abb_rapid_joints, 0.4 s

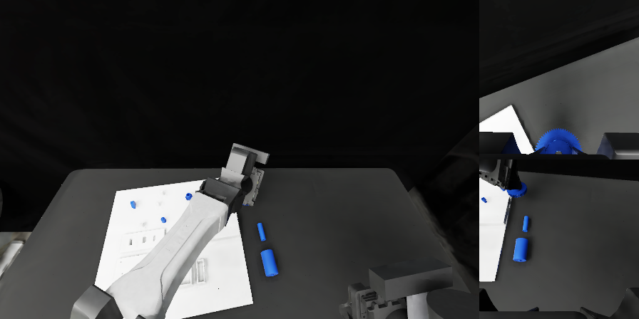R joints 12 57 53 -43 2 2, 254 -201 165, 68 11 -72, 15 -99 0, 49. L joints -26 139 124 -29 -1 -1, 555 -17 68, 65 -30 -70, -42 -91 0, 30. Camera 217 17 621, 65 -3 -76, -2 -100 2
T_ROB_R: MoveAbsJ [11.5,56.6,53.4,-43.3,1.8,2.4], vmax, fine, tool0;
T_ROB_R: g_MoveTo 49.4;
T_ROB_L: MoveAbsJ [-25.9,139.2,123.8,-28.8,-0.9,-1.0], vmax, fine, tool0;
T_ROB_L: g_MoveTo 30.2;

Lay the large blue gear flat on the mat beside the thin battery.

T_ROB_R: g_MoveTo 49.1;
T_ROB_L: MoveAbsJ [-28.7,139.1,117.1,-20.1,-0.1,-0.2], vmax, fine, tool0;
T_ROB_L: g_MoveTo 0.0;
